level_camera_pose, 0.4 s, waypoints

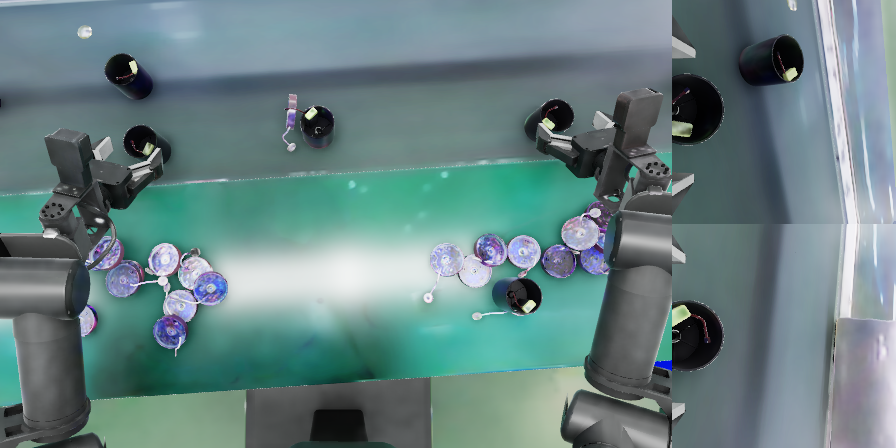R 395 781 255, -16 67 72, 98 1 21, 94. L -348 783 210, 17 63 76, 98 -1 -22, 83. Camera 866, 0 99 10, 100 0 0
R599695314484567572598501521094 L413696302517563576598499478083

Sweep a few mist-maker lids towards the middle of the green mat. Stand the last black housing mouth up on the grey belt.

R596684287479567572596500528094 L401686281520582554593503462084
